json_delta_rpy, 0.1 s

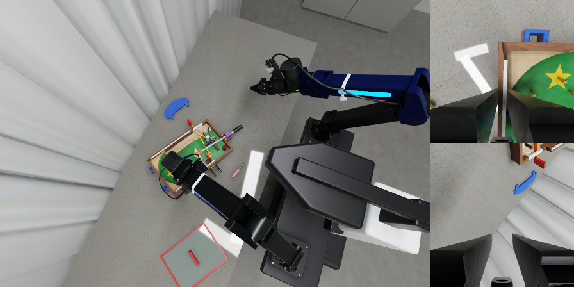R 327 -284 218, 77 1 -64, 51 59 62, 28. L 445 172 103, 12 19 -98, 90 -44 2, 10. Camera 303 190 962, 11 -26 -96, -92 -39 0

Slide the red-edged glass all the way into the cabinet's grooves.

{"left": {"position": {"x": -1.6, "y": 0.0, "z": 0.0}, "rotation": {"roll": 0.0, "pitch": 0.2, "yaw": 0.5}, "grip": 0.00}}
